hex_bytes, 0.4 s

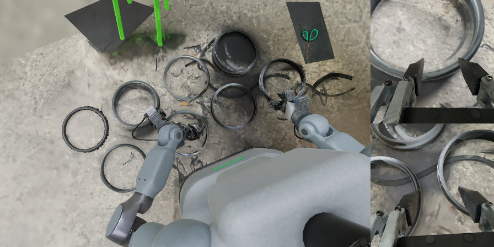R 450 982 210, -14 81 57, 97 0 25, 59. L -169 1045 137, -39 81 44, 76 0 66, 50. Camera 1115, 1 100 7, 100 -1 0

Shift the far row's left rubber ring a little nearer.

8008008008008008006886993246868E38026C1762
